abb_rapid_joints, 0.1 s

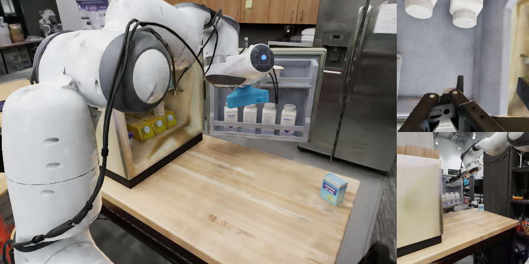R joints -13 9 10 -103 76 142 -97, 759 38 351, 71 55 -43, -63 78 -4, 66. Camera -130 -322 622, 78 44 -44, 47 -88 -4
MoveAbsJ [-13.1,8.7,9.6,-102.9,76.5,142.4,-97.0], vmax, fine, tool0;
g_MoveTo 66.3;

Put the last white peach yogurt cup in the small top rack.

MoveAbsJ [-11.7,5.3,11.3,-108.6,79.5,145.2,-99.4], vmax, fine, tool0;
g_MoveTo 65.9;
